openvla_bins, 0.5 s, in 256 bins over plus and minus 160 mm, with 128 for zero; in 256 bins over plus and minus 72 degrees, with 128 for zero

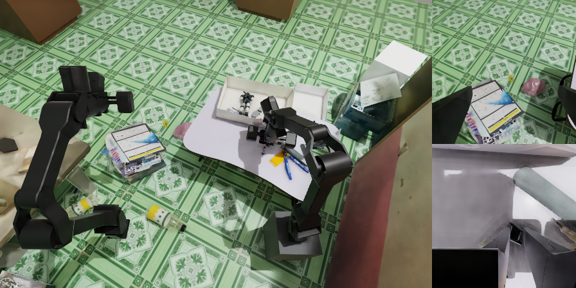R 217 -4 955, 5 32 95, 98 19 -11, 11. L -336 -146 740, 1 -34 94, 100 1 -1, 86. Camera 837, -1 -51 -86

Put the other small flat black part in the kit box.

128 117 109 128 128 128 0 128 128 128 128 128 128 255
